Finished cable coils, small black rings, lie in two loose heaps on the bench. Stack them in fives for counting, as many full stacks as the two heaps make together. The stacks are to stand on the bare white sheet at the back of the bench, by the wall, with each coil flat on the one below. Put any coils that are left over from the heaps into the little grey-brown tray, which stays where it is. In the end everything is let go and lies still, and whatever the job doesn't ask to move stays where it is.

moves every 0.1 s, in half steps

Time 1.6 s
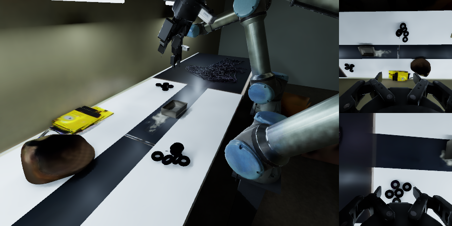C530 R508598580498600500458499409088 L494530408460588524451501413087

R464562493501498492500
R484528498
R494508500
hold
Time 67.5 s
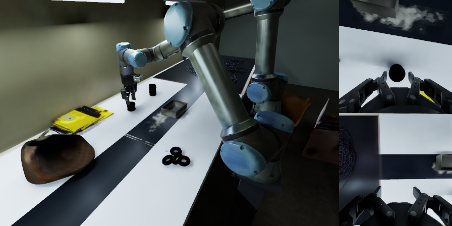C530 R528577575500600500452500412088 L440618493501600500468500405064

L514416469
L513444473
L503474486
hold
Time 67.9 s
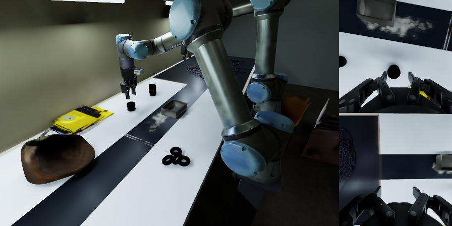C530 R528577575500600500452500412088 L441610489501600500468500405064

hold
L501498487
L503496454498494499500
L508494405497488497500
L517492354496480494500
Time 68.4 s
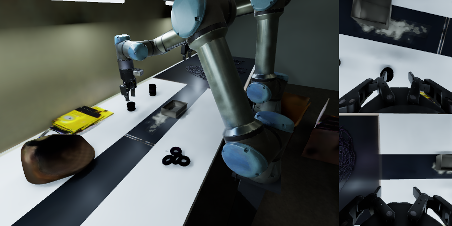C530 R528577575500600500452500412088 L442609478502600498473499404064

L534494314496476494500
L554498285497472492500
L577504268495470492500
L597512261495468490500
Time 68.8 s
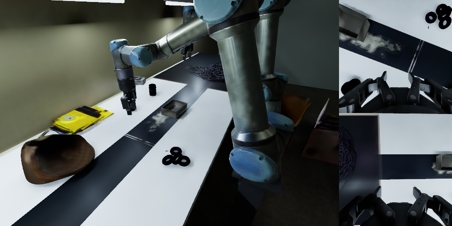C530 R528577575500600500452500412088 L453610439508600496490497401064

L619518267495468490500
L633526281495468490500
L641530305495470490500
L636534334497472490500
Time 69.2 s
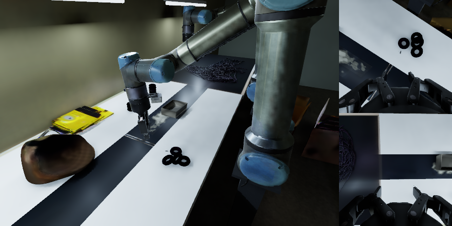C530 R528577575500600500452500412088 L477615401516599495509494401064

L621530368498476493500
L596526404498482495500
L563516443499490497500
L527508474
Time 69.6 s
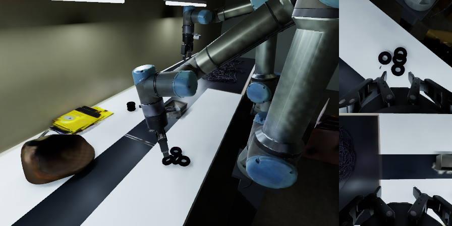C530 R528577575500600500452500412088 L494619384520598496519492402064

L505502493
hold
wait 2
L503512499
L504524500
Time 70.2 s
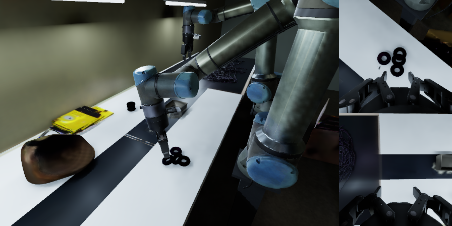C530 R528577575500600500452500412088 L494620384519598496519493402064

L507534498
L507532498
L507532498
L509532499
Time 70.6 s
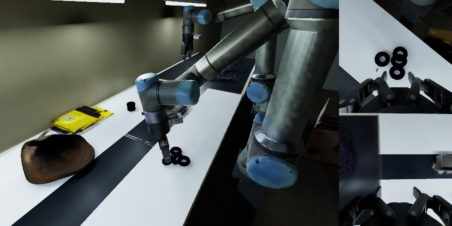C530 R528577575500600500452500412088 L495626384519598496519493402064

L508532501
L506526500
L504520500
L503512499500500500495
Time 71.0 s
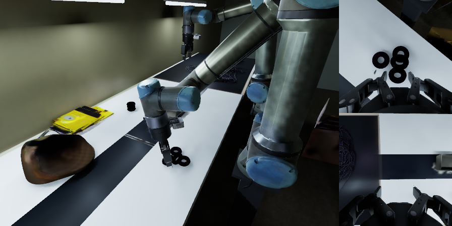C530 R528577575500600500452500412088 L496630384519598496519493402064

L502506501500500500495
L500500500500500500466
L500498500500500500471
L500498500500498500472
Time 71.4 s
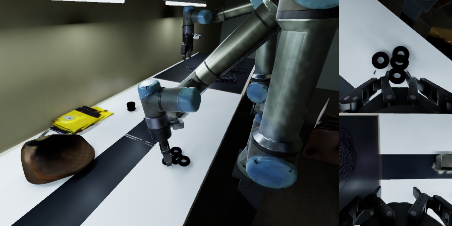C530 R528577575500600500452500412088 L496631384519598496519493402048

L500496500500500500481
L496462500502500516481
L491428501506500530481
L485408518506500534490
